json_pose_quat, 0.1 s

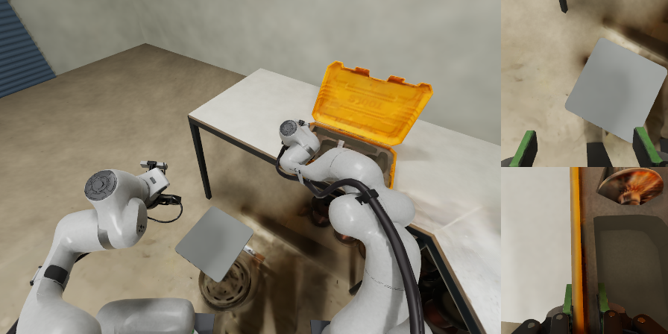R 807 -174 1121, 53 -26 -80, -42 -91 1, 24. L 351 358 1254, 47 -1 -88, -1 -100 1, 91. Camera -82 38 1938, 67 2 -74, 5 -100 2
{"right": {"position": [0.807, -0.174, 1.121], "rotation": [0.074, 0.928, -0.203, 0.304], "gripper": 0.024}, "left": {"position": [0.351, 0.358, 1.254], "rotation": [0.004, 0.971, -0.006, 0.241], "gripper": 0.091}}

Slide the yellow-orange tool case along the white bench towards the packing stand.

{"right": {"position": [0.762, -0.177, 1.121], "rotation": [0.058, 0.933, -0.168, 0.311], "gripper": 0.000}}
